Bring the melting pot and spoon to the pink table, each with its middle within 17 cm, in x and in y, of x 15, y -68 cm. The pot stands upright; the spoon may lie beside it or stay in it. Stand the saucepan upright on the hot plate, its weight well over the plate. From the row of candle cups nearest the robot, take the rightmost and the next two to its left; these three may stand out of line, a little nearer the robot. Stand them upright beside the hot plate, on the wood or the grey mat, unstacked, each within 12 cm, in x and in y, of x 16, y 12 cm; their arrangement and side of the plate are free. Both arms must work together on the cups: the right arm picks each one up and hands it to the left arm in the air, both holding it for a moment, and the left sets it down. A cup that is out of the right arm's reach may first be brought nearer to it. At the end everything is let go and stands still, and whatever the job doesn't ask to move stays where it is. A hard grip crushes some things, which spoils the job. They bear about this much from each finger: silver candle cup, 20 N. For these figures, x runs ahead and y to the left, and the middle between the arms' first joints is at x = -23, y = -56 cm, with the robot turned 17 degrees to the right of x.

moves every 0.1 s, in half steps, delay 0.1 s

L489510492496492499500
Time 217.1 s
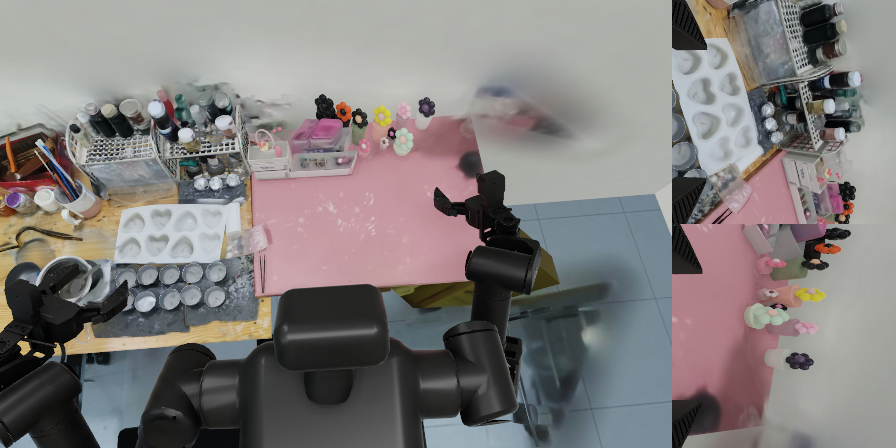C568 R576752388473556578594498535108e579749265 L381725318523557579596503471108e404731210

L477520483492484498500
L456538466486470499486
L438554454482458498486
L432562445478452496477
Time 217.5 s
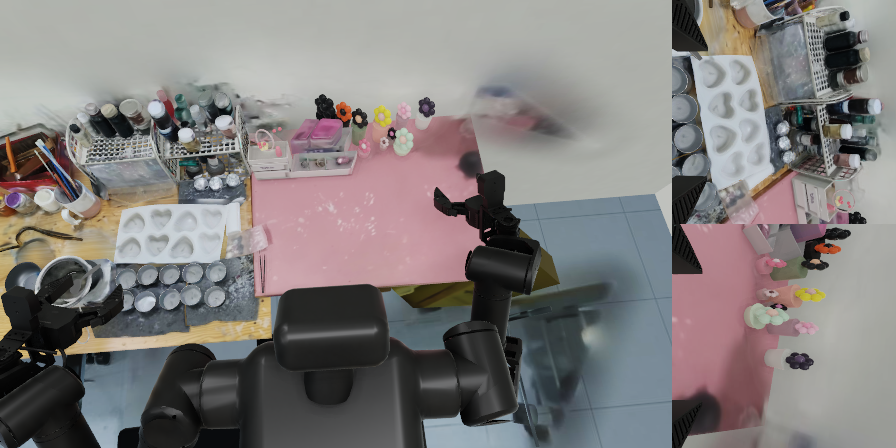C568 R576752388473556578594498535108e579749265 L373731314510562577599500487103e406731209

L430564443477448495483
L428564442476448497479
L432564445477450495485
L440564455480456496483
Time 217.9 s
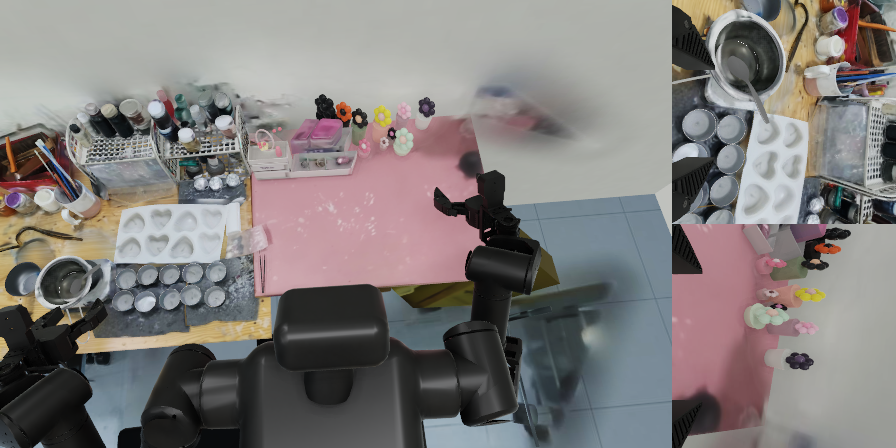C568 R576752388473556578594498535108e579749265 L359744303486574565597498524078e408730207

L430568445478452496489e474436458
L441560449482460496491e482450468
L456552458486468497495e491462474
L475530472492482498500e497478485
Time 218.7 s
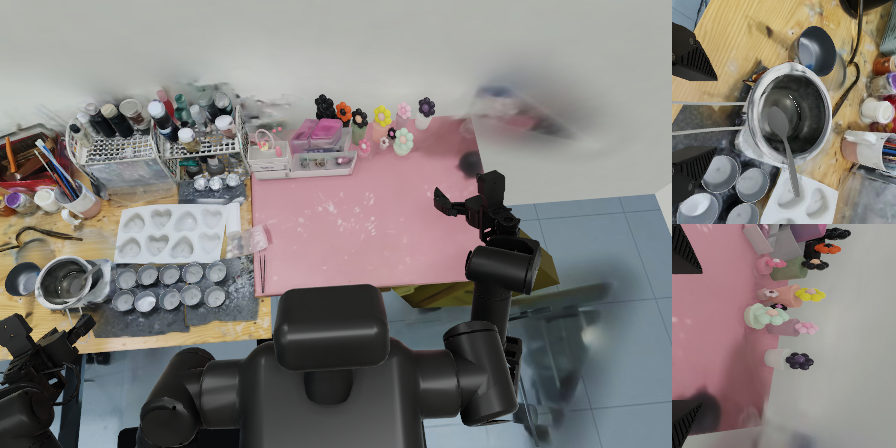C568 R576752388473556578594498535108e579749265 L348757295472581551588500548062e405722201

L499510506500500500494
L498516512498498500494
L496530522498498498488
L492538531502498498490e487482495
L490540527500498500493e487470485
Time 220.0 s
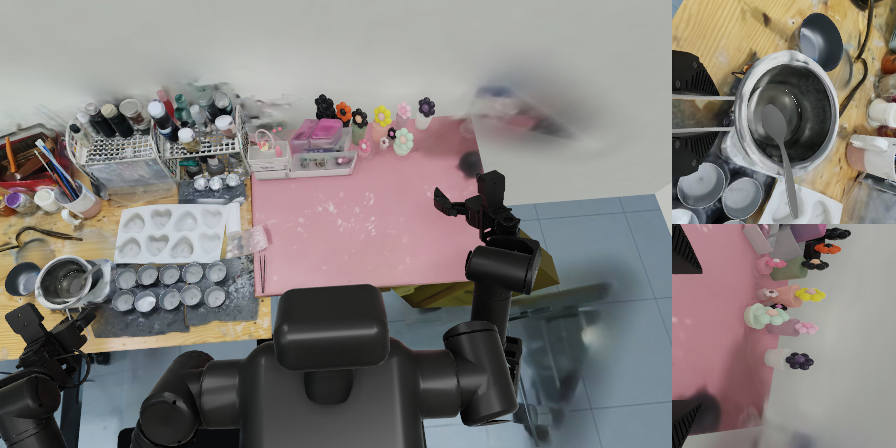C568 R576752388473556578594498535108e579749265 L344768302471582550587500550030e401717200

L500502498500500500471
L500488500
L502476500
L513458507500504500490
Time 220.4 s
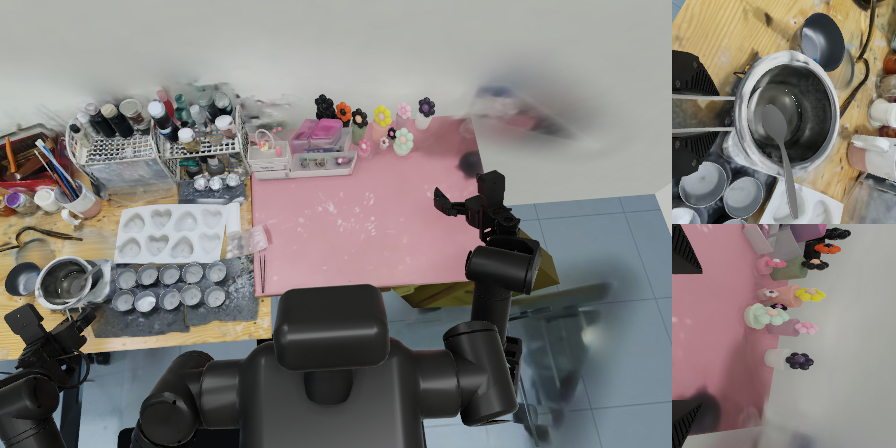C568 R576752388473556578594498535108e579749265 L345767301472582549586500550030e401716200

L523444517502506502490e479464494
L556458534502512502490e486462489
L586484538500518502490
L613500548502524500490
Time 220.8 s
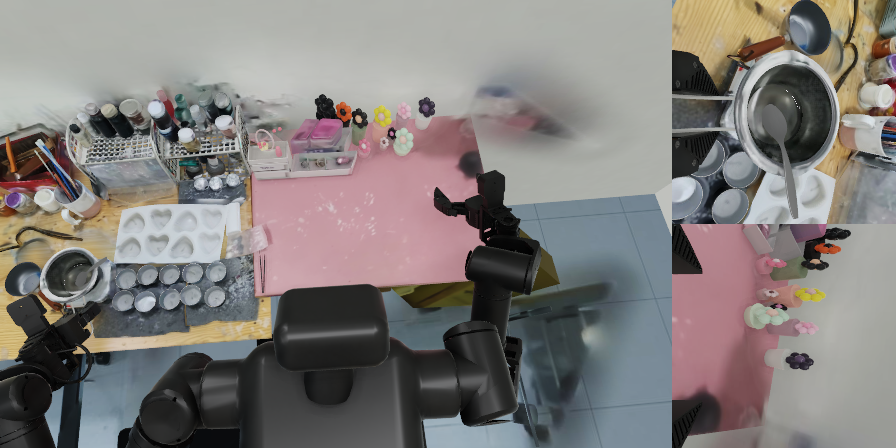C568 R576752388473556578594498535108e579749265 L354760305474582551589500545030e398712199

L622504554502526502490
L627506557502526500490e481492510
L627504557502526500490e472490519
L628510551500526500490
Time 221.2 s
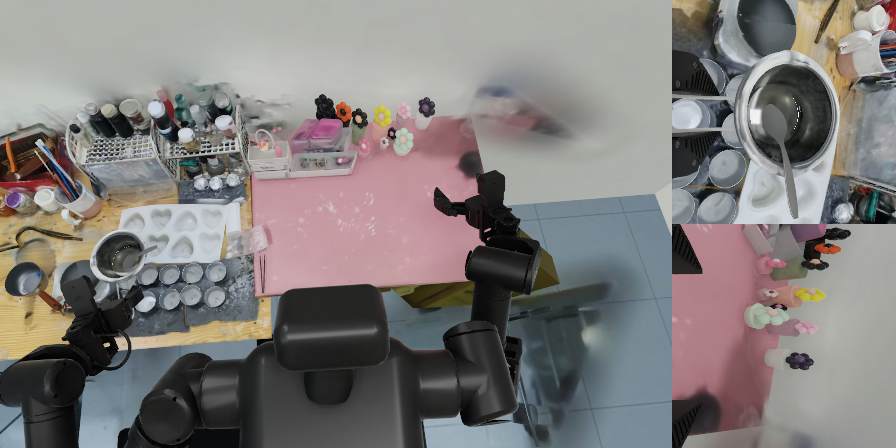C568 R576752388473556578594498535108e579749265 L378761315483582555596500529030e396712201

L632508554500526498490
L629506556500526498490
L629508556502528498490
L630508554502528498490
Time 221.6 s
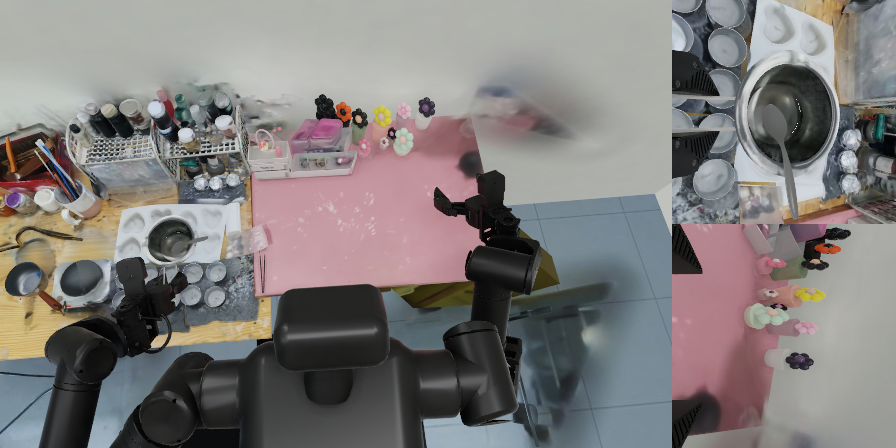C568 R576752388473556578594498535108e579749265 L403763326493582557599500512030e387712211

L632508552500526498490
L632508552500526500490
L631508550500526500490
L627510549500526498490
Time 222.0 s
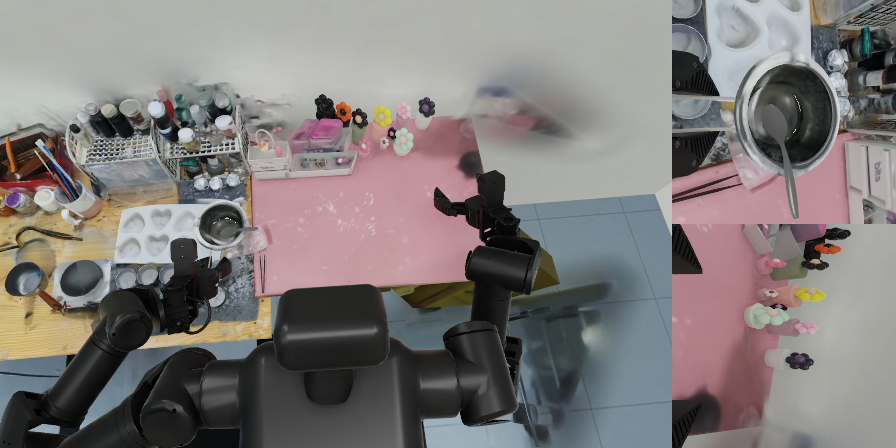C568 R576752388473556578594498535108e579749265 L430765337503582558600500494030e375711232

L623512548500526500490
L622516550500526502490e552610623
L644510565500530500490e592656627
L642512564502530498490e598632618
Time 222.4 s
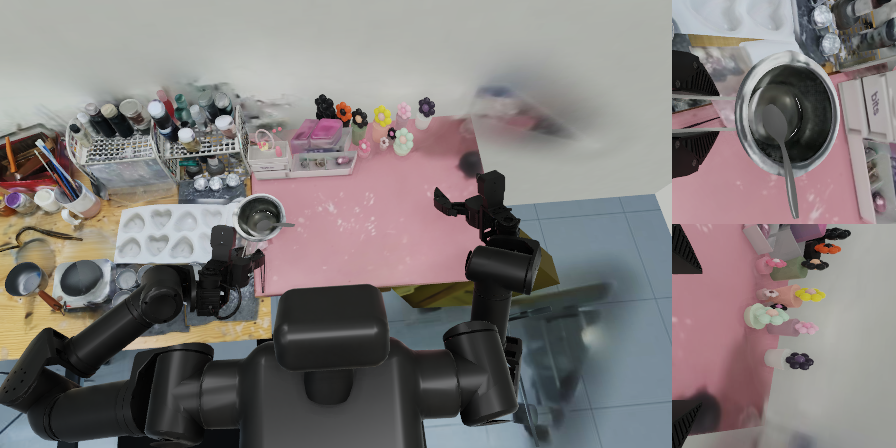C568 R576752388473556578594498535108e579749265 L453770346513583554597500478030e375716258

L615516555504524499490e581582590
L553530529504510501490
L516538512
L504528503
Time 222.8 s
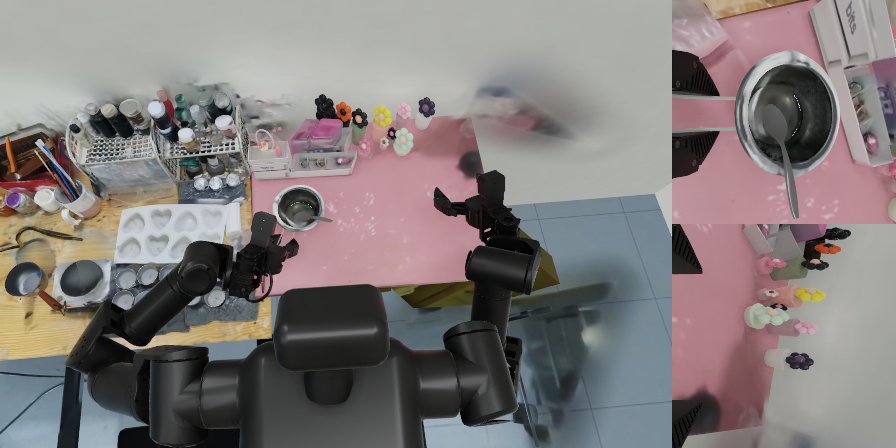C568 R576752388473556578594498535108e579749265 L468774353519581555594501467030e387731270

L504516499
L502504502500500498527
L500502502500500498527
L500500502500500500523
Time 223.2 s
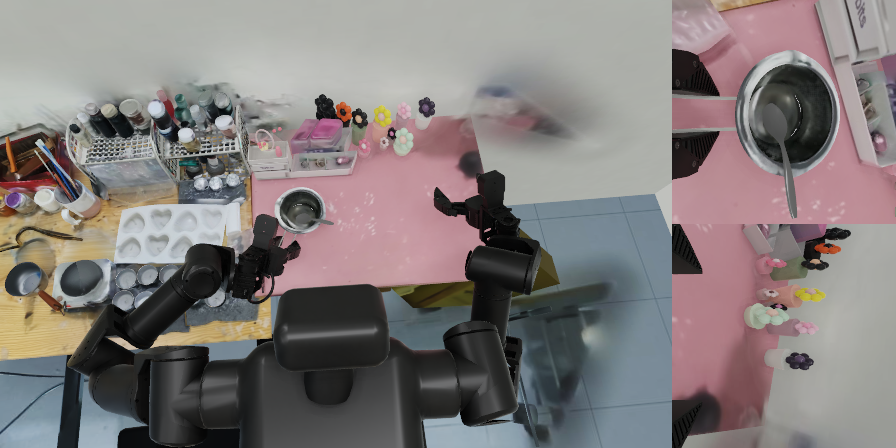C568 R576752388473556578594498535108e579749265 L469777352519582555594500467039e388732269

L498500502500500500510
hold
hold
hold
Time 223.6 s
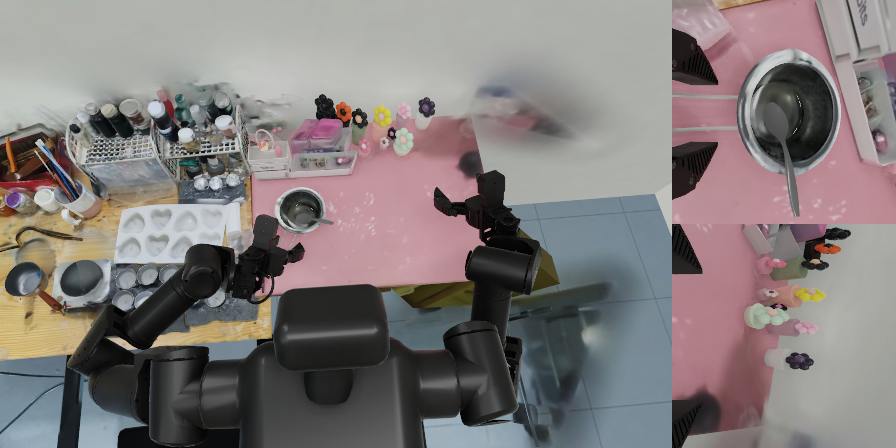C568 R576752388473556578594498535108e579749265 L469777352520582554594500466055e387732269

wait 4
R481500494500496500500 L497488493
R461500490500494500500 L495476485
R419500477502486502495 L486452469498498502500
R388500468502480502495 L479438455
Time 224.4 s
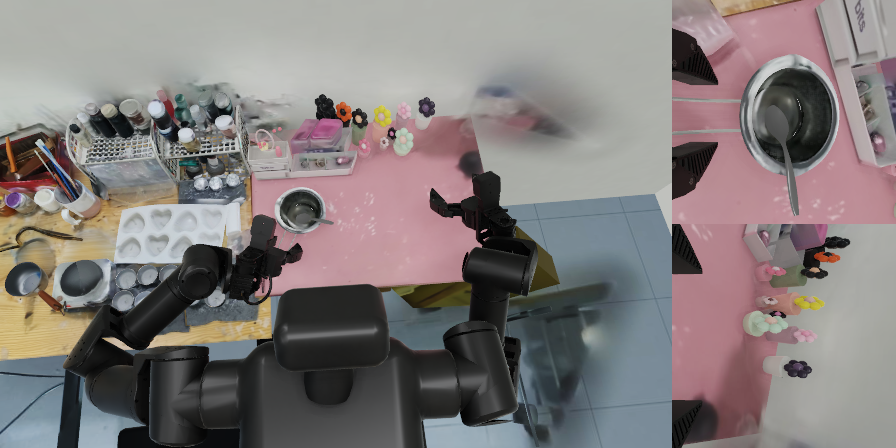C568 R571751386470556578593497537108e578750264 L467774350519582554594500467055e385729268

R369500462502478502495 L453440451491496502500
R361498461501476504491 L430452445483494505500
R358500458501476504491e494500478 L405464447478490508505
R361500459504476503491e497500483 L393472443472486508505
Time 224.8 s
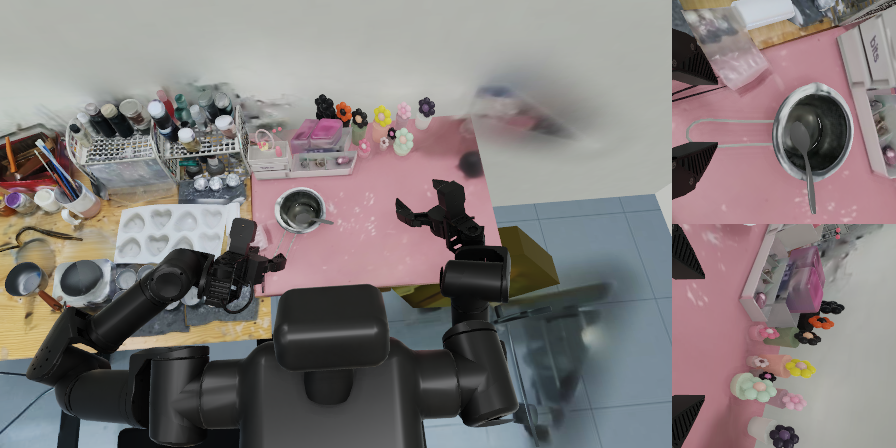C568 R546750380458553573586499551100e574751260 L456764339515588545596498471056e375715265

R362500457502474502491 L389476442469486510507
R361500459502476502491 L401480447471490510500
R414498474502486502491 L434488466482492508500
R412496473502484502491 L428490465482490507500e514328481
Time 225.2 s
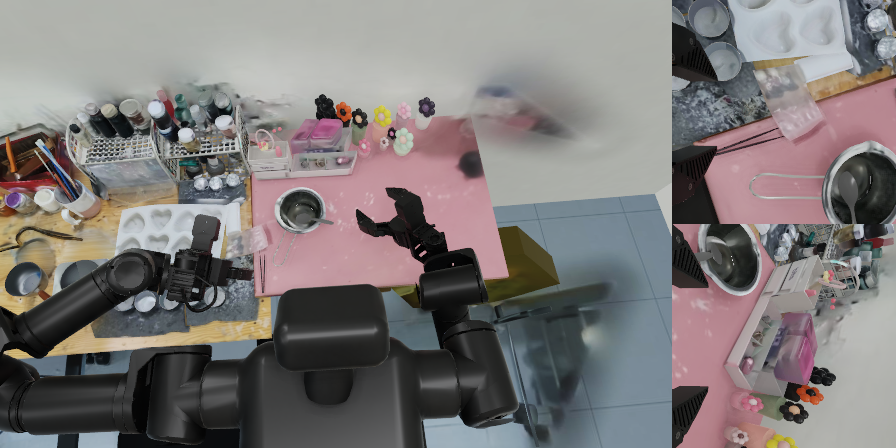C568 R520751372446552567578499563088e573751258 L437759328508596527598498480062e366681259

R388494468504480503491e496502518 L409486444474490507500
R362496457503476505491e492502519 L418484461480490508500
R369500454502476502491 L446490476487492505500
R376506446502476502491 L476496487493496503500
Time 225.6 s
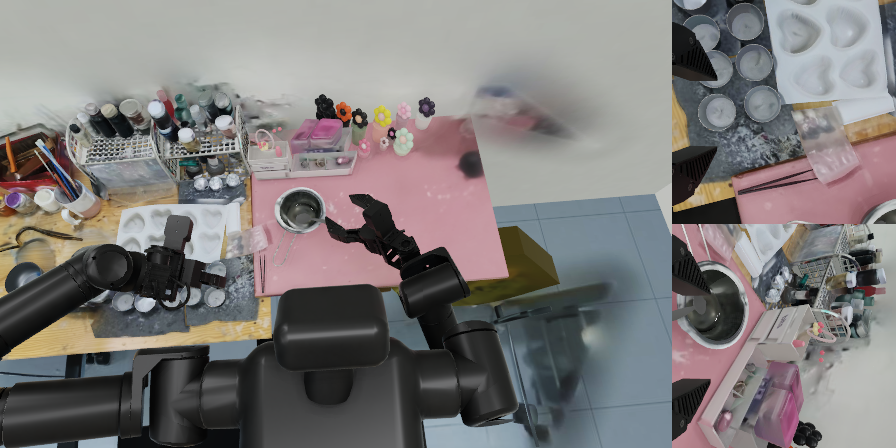C568 R498750366437549560569499572077e571751260 L422757320502599513599500486063e369656255

R386508439502478502491 L493498496
R392516432502480502494
R394514431502482502500
R397518427500482502500
